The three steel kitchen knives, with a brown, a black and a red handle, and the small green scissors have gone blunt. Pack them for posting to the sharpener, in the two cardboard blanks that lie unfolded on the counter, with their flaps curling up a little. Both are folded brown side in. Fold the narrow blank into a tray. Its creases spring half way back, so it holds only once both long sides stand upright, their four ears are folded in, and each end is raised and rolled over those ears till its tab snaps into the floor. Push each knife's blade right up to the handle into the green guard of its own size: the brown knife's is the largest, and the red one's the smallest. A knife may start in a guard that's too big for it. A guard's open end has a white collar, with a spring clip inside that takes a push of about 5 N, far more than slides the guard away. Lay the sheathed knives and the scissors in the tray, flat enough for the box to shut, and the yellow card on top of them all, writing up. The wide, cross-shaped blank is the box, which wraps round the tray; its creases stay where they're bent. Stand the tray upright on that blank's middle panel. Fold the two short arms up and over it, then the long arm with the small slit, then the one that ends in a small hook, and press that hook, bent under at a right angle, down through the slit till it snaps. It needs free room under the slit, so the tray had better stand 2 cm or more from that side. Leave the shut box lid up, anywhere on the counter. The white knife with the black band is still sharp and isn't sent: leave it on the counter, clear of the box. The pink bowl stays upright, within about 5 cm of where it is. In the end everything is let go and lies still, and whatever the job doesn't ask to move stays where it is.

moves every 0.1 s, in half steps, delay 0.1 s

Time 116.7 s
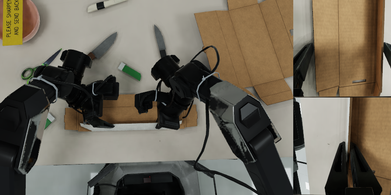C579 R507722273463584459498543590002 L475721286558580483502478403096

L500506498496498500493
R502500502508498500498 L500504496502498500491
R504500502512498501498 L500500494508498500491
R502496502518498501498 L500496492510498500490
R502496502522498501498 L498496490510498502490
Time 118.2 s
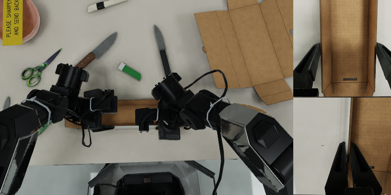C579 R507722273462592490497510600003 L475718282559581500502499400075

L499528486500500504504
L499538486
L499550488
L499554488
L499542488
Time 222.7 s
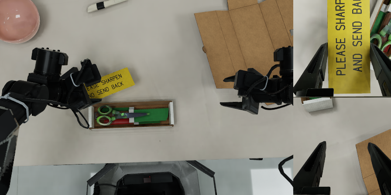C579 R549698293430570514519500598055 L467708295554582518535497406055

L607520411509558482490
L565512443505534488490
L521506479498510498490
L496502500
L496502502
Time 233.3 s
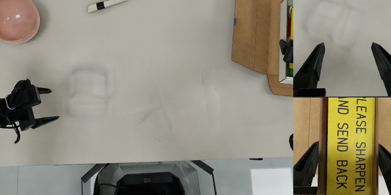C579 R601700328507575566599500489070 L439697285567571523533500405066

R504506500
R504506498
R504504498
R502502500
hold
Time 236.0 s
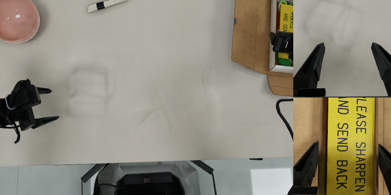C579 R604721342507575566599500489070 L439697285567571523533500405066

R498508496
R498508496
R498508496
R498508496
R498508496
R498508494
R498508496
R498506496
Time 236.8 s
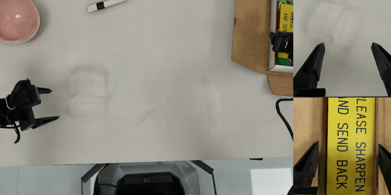C579 R604721343508575566599500489070 L439697285567571523533500405066

R500504496
hold
R498502494
R496502492
R498500494500500500520
R498500496500500500520
R498500496500500500514
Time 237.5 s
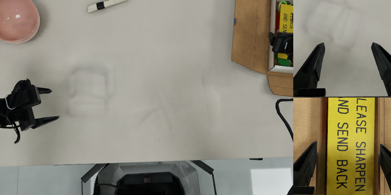C579 R604721342508574566599500488081 L439697285567571523533500405066

hold
hold
hold
hold
hold
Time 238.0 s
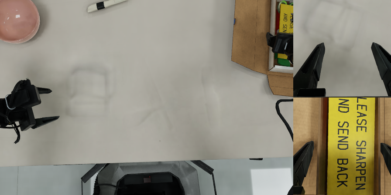C579 R603721342508574567599500488088 L439697285567571523533500405066

hold
R500470500
R500442498
R499436480500500500500
R498444464500500500500
R497470432494500502508
R497494406490500502508
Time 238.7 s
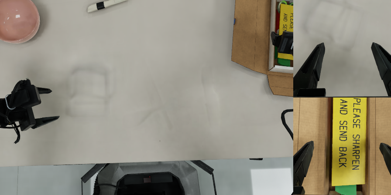C579 R603710336508575565599500488090 L439697285567571523533500405066

R499500398490500502509
R499496398490500502506
R499494400490500502508
R497496400492500502505
R499496440
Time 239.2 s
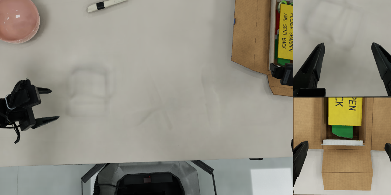C579 R602710312507581558599500488104 L439697285567571523533500405066

R501498478
hold
hold
hold
R502524498
R502548496
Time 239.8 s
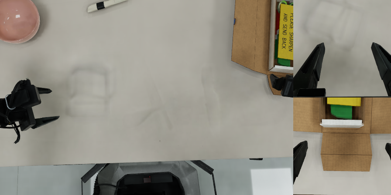C579 R602710307507581558599500488105 L439697285567571523533500405066

R500562490
R499560488494500502500
R498550494
R498546496
R498530496496500502460
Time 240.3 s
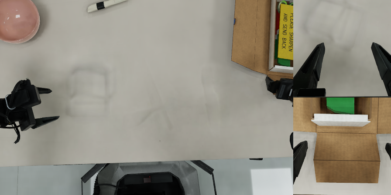C579 R602721307507581558599500488105 L439697285567571523533500405066

R498516496496500500460
R498506498500500500460
R498504498500500500460
R498506498498498500460
R498504498
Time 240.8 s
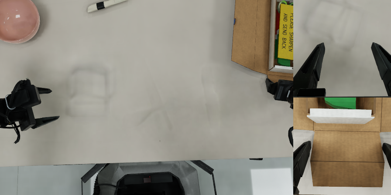C579 R602723306507581558599500488096 L439697285567571523533500405066

R500504498
R491502488498496500490
R483496477498492500490
R458494456498482500490
R437496437496474502490
R425496428496468502490
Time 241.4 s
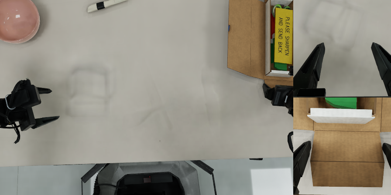C579 R598723301504582558600499495096 L439697285567571523533500405066

R424496426498468502490
R424496424500468502490
R424496424500468502490
R423494428500468502490
R423494432502468502490
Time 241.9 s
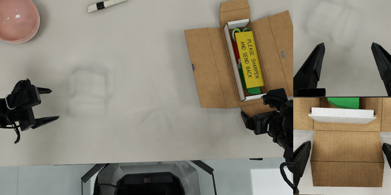C579 R580723284489583555598500521096 L439697285567571523533500405066

R421494438502468502490
R421494442502468502490
R412494448502464502490
R404494451502462502490
R398492459502460502490
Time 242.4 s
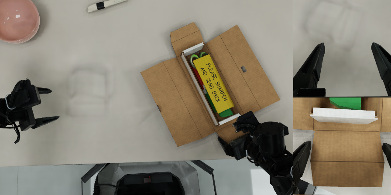C579 R561723269475583549589500546096 L439697285567571523533500405066

R397492469502460502490
R395494475504460504490
R393494479504462504490
R411494484504468504490
R428496490504476504490
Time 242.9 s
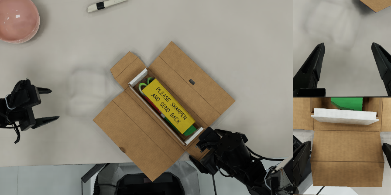C579 R538723260460583538569500572096 L439697285567571523533500405066

R460496498502488504490
R482494501502496504490
R494494504
R494494502
R494494502
R494494504
R494494502
R494496502
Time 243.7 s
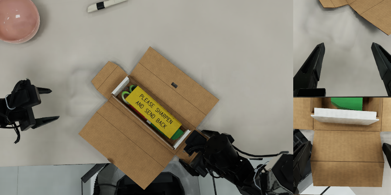C579 R531723259457583536563500577096 L439697285567571523533500405066

R496496502
hold
hold
R498498502500500500514 L526516535500510496478
R500498502500500500511 L551532569500518494478
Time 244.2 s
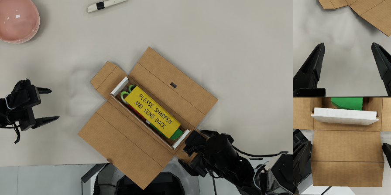C579 R531723259456583536563500577096 L439697286567570523532500405061

R500498502500500500509 L568548587500524492466
R504502498 L570550586500524490476
R514470493 L568548589502522490465
R523436485 L568548589502522492476
R519428487504482508485 L541530554500514496490
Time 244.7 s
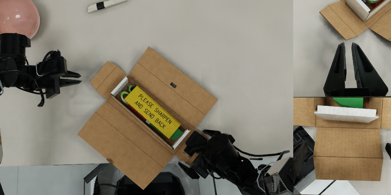C579 R532720258457584534563501578105 L455707306575565511514500401005

R517442487505464512485 L517512519
R527474489502460510462 L502496502
R524490491499456512469 L498496504
R524498493501452516460
R526504491503448518467
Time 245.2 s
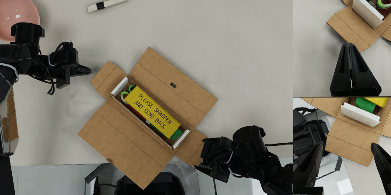C579 R535710253437576515528503596057 L459710311576564507510499400000

R526508491505450520460
R526510491503452522464
R518510497497474512479
R510510502494498502500
R502506500
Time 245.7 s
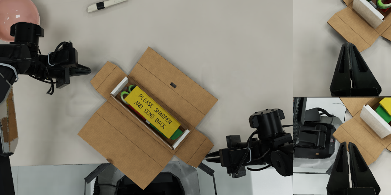C579 R540710251424564492489500599000 L459710311576564507510499400000

hold
hold
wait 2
R513518489 L500522502
R525534477498498500500 L500546504500504500500
R519552479 L502562500
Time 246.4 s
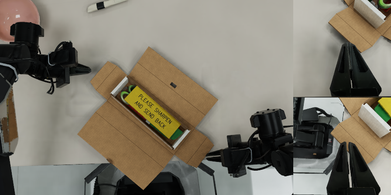C579 R541711251423563493489497599000 L459711311576564507509501400000

R506560492494502498500 L502572496
R490550503 L513550487
R482538509 L521534479
R475506515 L527504475
R473484517 L531476476
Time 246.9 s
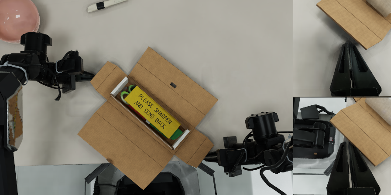C579 R540722251423564491489501599000 L460723309577564506508499400000

R471468525 L531460478
R469462526506498500500 L531458478
R469462528506498500500 L535464474
R466464530 L537468472
R462470534 L540474466
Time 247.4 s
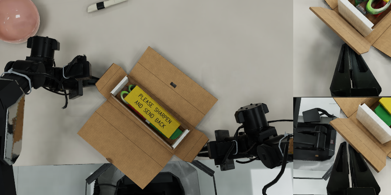C579 R534715255424564490489503599000 L467716304576564506509499400000

R460474534 L542476466
R473484525 L529486475
R479488517 L523488481
R481488515 L521488483
R479494517 L527492477
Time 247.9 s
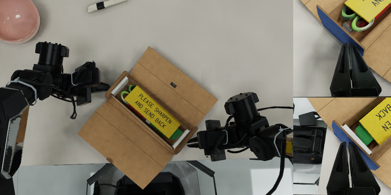C579 R527711261424564490489501599000 L473712299576565507509500400000

R479502517 L527498477
R485504511 L521504481
R490508509 L515510485
R490512507 L515514487
R490516507 L515518485
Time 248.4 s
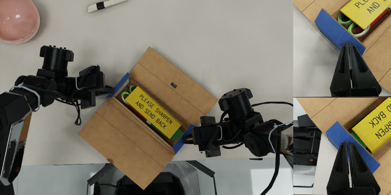C579 R524711263424564490488501599000 L476711297576564508509502400000

R492518508 L515522485
R494518506 L513524485
R494518506 L513526485
R498514502 L511522485
R500510500 L509518486
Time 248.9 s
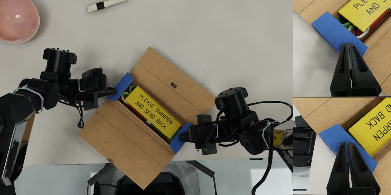C579 R523714264423563491488500599000 L477713297577563509509503400000

R500508500 L507516488
R500508500 L505514488
R500508498 L505514488
R500508498 L504514490
R502506498 L502512492
